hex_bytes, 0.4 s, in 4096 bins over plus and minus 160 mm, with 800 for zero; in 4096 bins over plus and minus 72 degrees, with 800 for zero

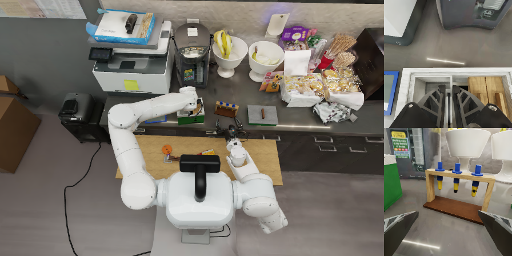R 194 1066 655, -12 19 97, 99 -4 13, 87. L -37 1000 718, -5 86 51, 99 -1 10, 9. Camera 1101, -1 87 49, 100 1 0

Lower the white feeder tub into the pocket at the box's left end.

8008008008008008000177D080484E800800800FFF
